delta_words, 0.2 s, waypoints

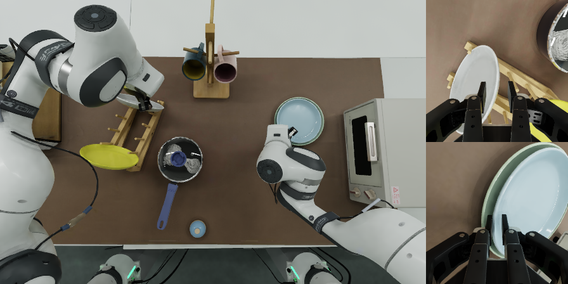R 293 840 123, 41 82 41, 57 -58 59, 15. L -218 674 212, -5 99 -13, 25 -11 -96, 31. Camera 879, 0 99 11, 100 0 0

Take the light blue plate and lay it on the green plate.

R right 1 up 1 tipaway 0 close 1 L right 0 tipaway 0 open 1
